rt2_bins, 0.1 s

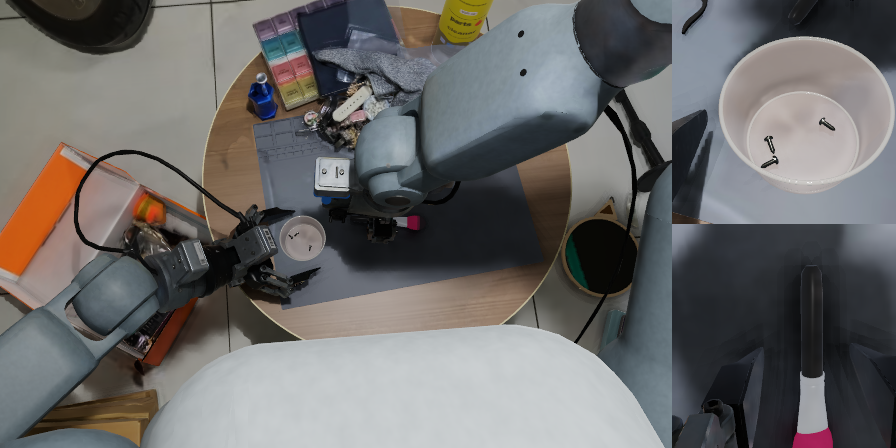R 300 -64 16, 0 0 -100, 99 -13 0, 45. L 278 47 18, 28 -77 -57, -94 -34 0, 94. Camera 103 15 915, 21 -2 -98, -8 -100 0

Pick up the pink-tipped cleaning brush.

0 128 128 133 128 128 128 143 127 131 132 128 128 128 18
